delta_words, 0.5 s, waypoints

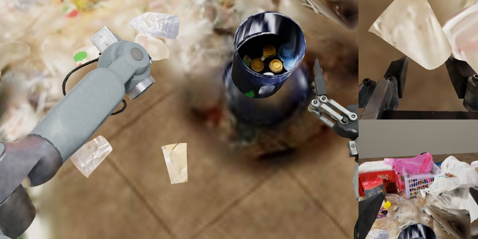R 246 687 300, -10 9 99, 99 0 10, 101. L -106 1166 479, -1 93 38, 77 -23 59, 45. Camera 1192, 0 96 29, 100 0 0

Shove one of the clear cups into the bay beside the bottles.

R right 0 tipaway 0 L left 8 away 7 tipaway 1 ccw 1 close 1
